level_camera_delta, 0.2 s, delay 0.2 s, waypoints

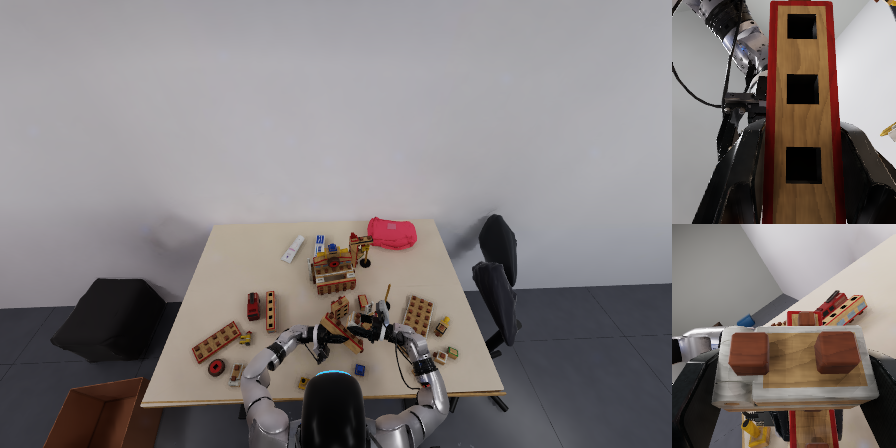R 55 815 360, -97 -6 23, 17 53 83, 63. L 38 879 343, 98 -16 -10, 17 55 82, 31. Camera 1004, 0 72 70, 100 -1 0

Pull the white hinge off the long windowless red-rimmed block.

R500502499498500500459 L498497501500499498469
